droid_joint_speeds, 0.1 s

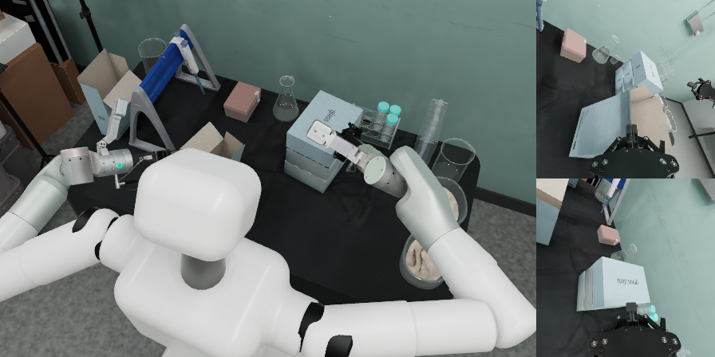R joints 95 63 -98 -115 41 24 16, 502 -77 308, 63 59 -51, 72 -20 66, 0. L joints 60 45 -50 -130 -107 41 -7, 337 278 241, 74 -56 -38, -15 -69 71, 1. Camera -250 -233 1255, 50 23 -83, 42 -91 0

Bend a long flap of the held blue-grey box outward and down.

[0.06, -0.15, 0.10, -0.07, 0.46, 0.57, -0.02, 1.00, -0.20, 0.32, 0.33, 0.02, -0.01, -0.18, 0.06, 1.00]
